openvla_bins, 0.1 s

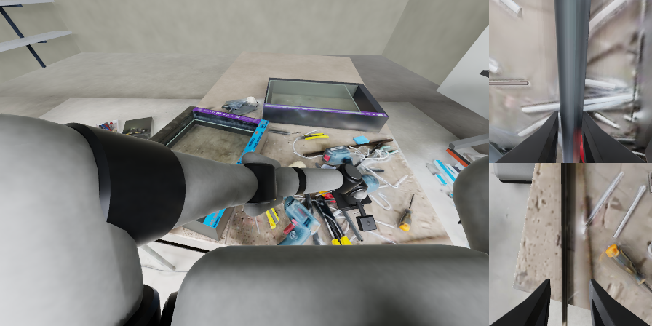R 539 155 410, -25 69 68, -4 -71 70, 31. L 365 162 639, 15 58 80, -98 20 4, 19. Base. Camera 588, 0 -70 -71

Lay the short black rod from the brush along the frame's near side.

128 128 128 128 128 128 87 128 131 123 124 128 128 0 128 128 128
